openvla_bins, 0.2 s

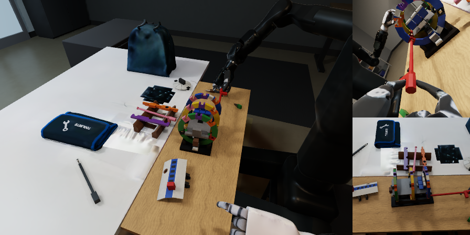R 203 -118 927, -7 76 -64, -64 46 61, 14, tips 9 95 175, 10 130 186, -6 89 119, -24 94 123, -44 99 121. L 101 187 439, -61 -1 79, -71 -44 -55, 24, tips -13 103 175, -12 150 179, 3 103 116, 23 104 115, 41 111 118. Camera 570, 0 -77 -63

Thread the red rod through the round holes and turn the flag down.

128 131 126 128 128 128 0 128 128 128 128 128 128 128 128 128 128 128 128 128 128 128 128 128 128 128 128 128 81 128 128 128 128 128 128 128 128 128 128 128 128 128 128 128
